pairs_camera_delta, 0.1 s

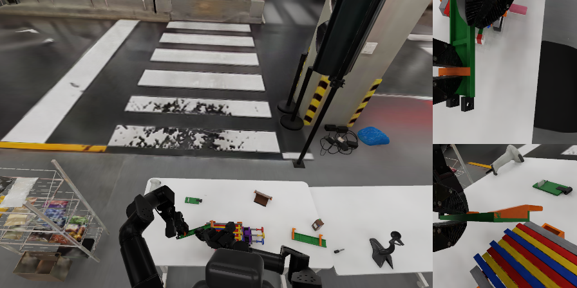R -108 509 1259, -63 15 76, 34 94 10, 9. L -185 515 1295, 32 75 58, -94 34 8, 12. Camera 1398, 3 -69 -72

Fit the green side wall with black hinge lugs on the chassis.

R: rotation rx=+0.0 ry=+0.0 rz=+0.0 grip=-9 | L: position x=+0 y=+0 z=+0 rotation rx=+0.0 ry=+0.0 rz=+0.0 grip=+14
